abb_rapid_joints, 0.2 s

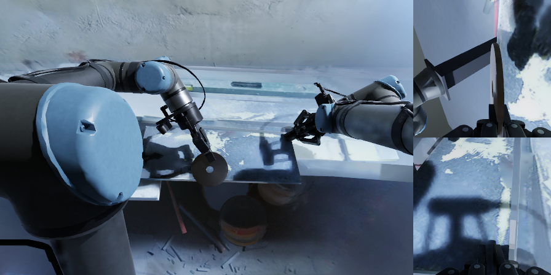R joints -90 -120 -109 -52 138 -104, 534 -238 770, -11 76 -64, 99 14 0, 11. L joints -91 -119 -96 -100 59 -91, 429 20 808, -62 -49 -62, 70 0 -71, 7. Camera 80 0 1477, 53 5 -85, 5 -100 -3
T_ROB_R: MoveAbsJ [-90.4,-119.9,-109.1,-51.7,137.7,-103.8], vmax, fine, tool0;
T_ROB_R: g_MoveTo 10.6;
T_ROB_L: MoveAbsJ [-91.3,-119.0,-96.0,-100.4,58.6,-91.1], vmax, fine, tool0;
T_ROB_L: g_MoveTo 7.1;

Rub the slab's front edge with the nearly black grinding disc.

T_ROB_R: MoveAbsJ [-90.5,-120.0,-109.1,-51.8,137.5,-103.8], vmax, fine, tool0;
T_ROB_R: g_MoveTo 10.9;
T_ROB_L: MoveAbsJ [-89.9,-118.8,-95.6,-101.7,60.4,-90.0], vmax, fine, tool0;
T_ROB_L: g_MoveTo 0.0;
